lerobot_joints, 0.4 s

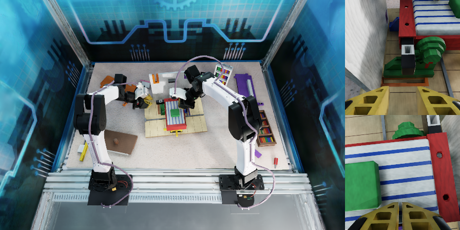R joints 28 117 96 -53 -27 -58, 364 -27 108, 0 51 -86, 100 0 0, 0. L joints -3 118 77 -31 59 71, 406 135 83, 9 -86 -50, -100 -10 -1, 25. Camera -152 -7 942, 48 2 -88, 0 -100 -2
{"right_j1.pos": 27.7, "right_j2.pos": 117.5, "right_j3.pos": 96.0, "right_j4.pos": -53.2, "right_j5.pos": -26.9, "right_j6.pos": -58.0, "right_grip.pos": 0, "left_j1.pos": -3.3, "left_j2.pos": 118.3, "left_j3.pos": 76.6, "left_j4.pos": -31.4, "left_j5.pos": 59.1, "left_j6.pos": 71.4, "left_grip.pos": 26}

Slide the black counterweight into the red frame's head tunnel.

{"right_j1.pos": 27.9, "right_j2.pos": 117.9, "right_j3.pos": 95.5, "right_j4.pos": -53.5, "right_j5.pos": -25.3, "right_j6.pos": -57.6, "right_grip.pos": 0, "left_j1.pos": -2.1, "left_j2.pos": 116.0, "left_j3.pos": 76.7, "left_j4.pos": -34.8, "left_j5.pos": 60.0, "left_j6.pos": 77.3, "left_grip.pos": 26}
